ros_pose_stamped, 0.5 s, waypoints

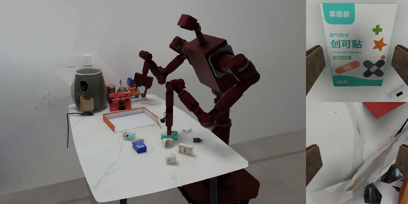R 327 -428 113, 24 -2 -97, 61 -77 16, 74. L 327 147 49, 0 1 -100, -40 -92 0, 69. Camera 986 1678 841, -32 -88 -34, -94 34 0
right_pose: {position: {x: 0.3275, y: -0.4281, z: 0.1133}, orientation: {x: 0.936, y: 0.332, z: 0.110, w: 0.047}}
right_gripper: {position: 0.0738}
left_pose: {position: {x: 0.3270, y: 0.1472, z: 0.0486}, orientation: {x: -0.979, y: 0.205, z: 0.003, w: 0.003}}
left_gripper: {position: 0.0690}

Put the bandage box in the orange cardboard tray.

right_pose: {position: {x: 0.3275, y: -0.4284, z: 0.1132}, orientation: {x: 0.936, y: 0.332, z: 0.109, w: 0.047}}
left_pose: {position: {x: 0.3262, y: 0.1480, z: 0.0361}, orientation: {x: -0.978, y: 0.210, z: 0.003, w: 0.002}}
left_gripper: {position: 0.0738}
